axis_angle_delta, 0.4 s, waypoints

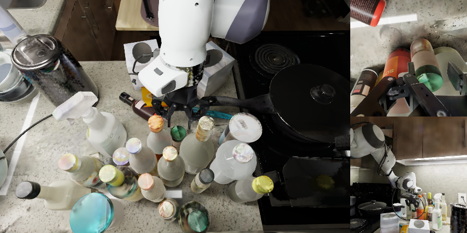R 722 -43 115, 23 -2 -97, 10 99 1, 51. Camera 936 -54 592, -45 0 -90, 0 100 0

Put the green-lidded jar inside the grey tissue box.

position: 1.3 -0.2 -0.6; rotation: -0.35 -0.92 0.18 1.4; gripper: 5.0
